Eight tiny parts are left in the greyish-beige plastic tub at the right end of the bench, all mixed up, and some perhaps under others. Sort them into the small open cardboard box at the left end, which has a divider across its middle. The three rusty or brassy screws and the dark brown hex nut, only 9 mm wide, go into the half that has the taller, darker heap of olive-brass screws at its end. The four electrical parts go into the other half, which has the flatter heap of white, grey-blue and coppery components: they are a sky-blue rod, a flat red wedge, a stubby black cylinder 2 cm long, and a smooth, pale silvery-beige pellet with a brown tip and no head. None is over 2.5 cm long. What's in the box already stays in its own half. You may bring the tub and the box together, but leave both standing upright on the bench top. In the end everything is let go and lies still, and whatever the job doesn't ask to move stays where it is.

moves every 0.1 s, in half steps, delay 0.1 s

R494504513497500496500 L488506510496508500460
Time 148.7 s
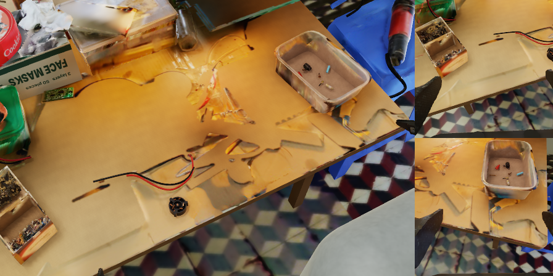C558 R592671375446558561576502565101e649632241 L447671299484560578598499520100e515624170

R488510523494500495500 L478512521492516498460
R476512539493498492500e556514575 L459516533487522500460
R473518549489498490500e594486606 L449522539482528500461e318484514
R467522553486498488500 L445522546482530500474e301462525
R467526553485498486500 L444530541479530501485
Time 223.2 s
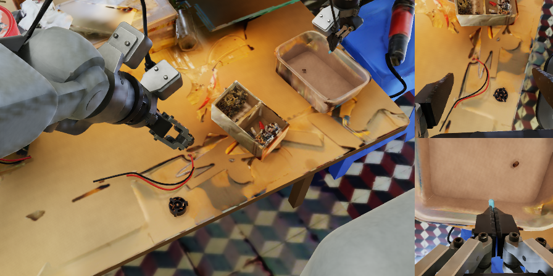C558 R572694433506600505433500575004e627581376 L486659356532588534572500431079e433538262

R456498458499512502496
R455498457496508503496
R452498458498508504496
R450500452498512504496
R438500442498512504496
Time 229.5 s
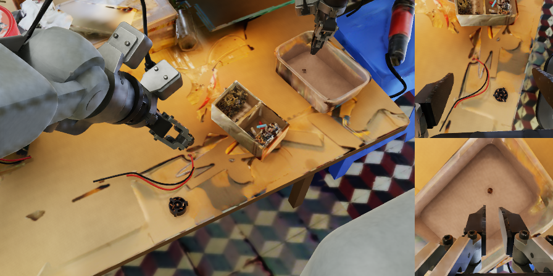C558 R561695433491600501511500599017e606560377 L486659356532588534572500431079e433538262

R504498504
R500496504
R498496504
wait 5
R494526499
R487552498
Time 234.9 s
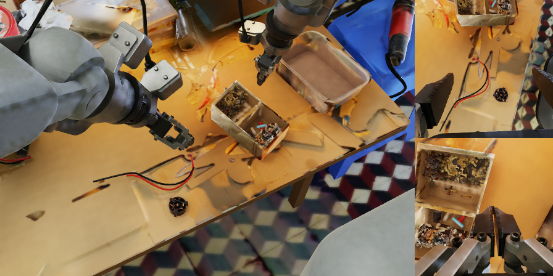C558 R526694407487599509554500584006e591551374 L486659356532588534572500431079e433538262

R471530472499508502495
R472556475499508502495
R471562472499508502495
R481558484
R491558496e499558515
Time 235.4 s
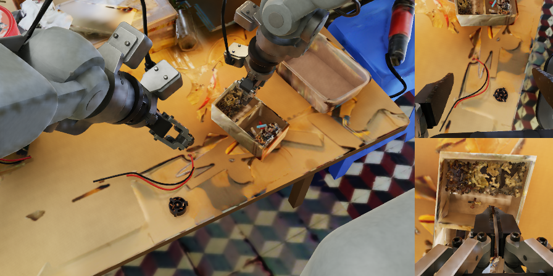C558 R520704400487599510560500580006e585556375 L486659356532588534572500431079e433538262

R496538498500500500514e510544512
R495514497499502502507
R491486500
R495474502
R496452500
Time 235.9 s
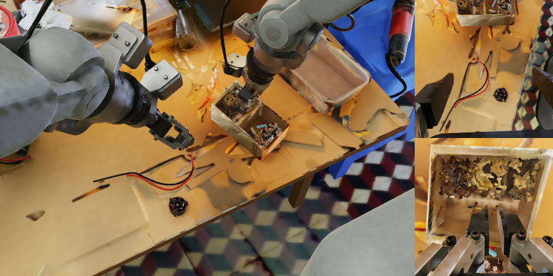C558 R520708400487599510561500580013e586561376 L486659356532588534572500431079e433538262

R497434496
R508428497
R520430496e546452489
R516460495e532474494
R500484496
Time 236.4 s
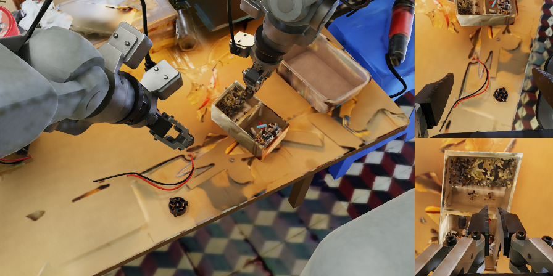C558 R523694400487599510561500579013e592552374 L486659356532588534572500431079e433538262

R494498495
R495498497
R496500498
R495500497
R496500498
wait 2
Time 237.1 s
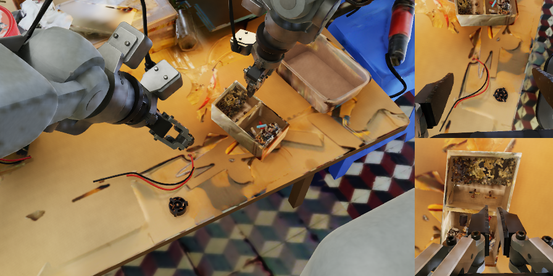C558 R523693400486599510561500580013e594550374 L486659356532588534572500431079e433538262

hold
R517478497501500503540
R535454497503500504540
R555434501506500505540
R562428498507500508538
R566426493505500507527
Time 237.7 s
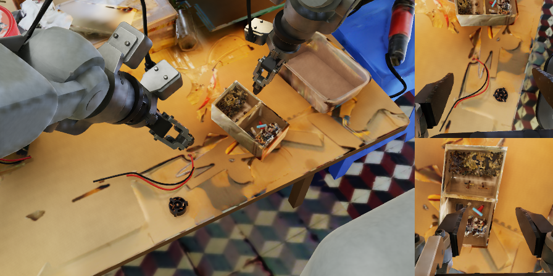C558 R530683400483598513560500580059e604543371 L486659356532588534572500431079e433538262

R565426490505500507515e588442455
R558432491505500507500e578448452
R553440493504500506500
R530466497
R512488499
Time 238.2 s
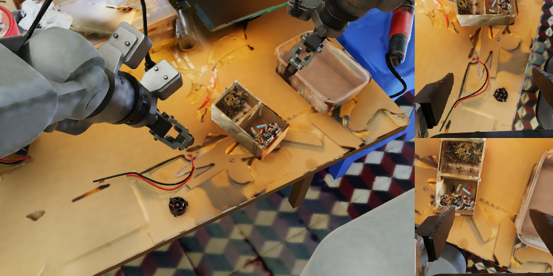C558 R543667398477596517560500580080e624533362 L486659356532588534572500431079e433538262

R504500497
R505502498
R504502500
hold
hold
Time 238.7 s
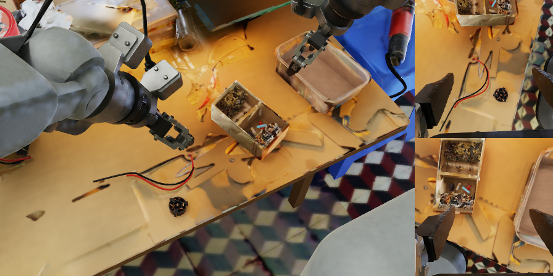C558 R544667398477596517560500580080e625532361 L486659356532588534572500431079e433538262

hold
hold
hold
hold
hold
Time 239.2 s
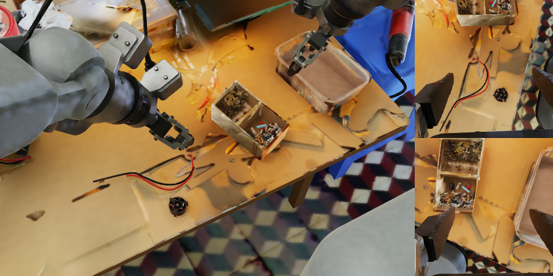C558 R544667398477596517560500580080e625532361 L486659356532588534572500431079e433538262

hold
hold
hold
hold
hold
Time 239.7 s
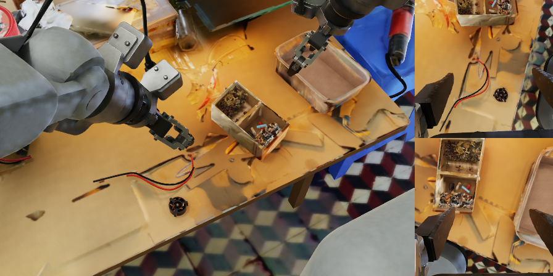C558 R544667398477596517560500580080e625532361 L486659356532588534572500431079e433538262

done
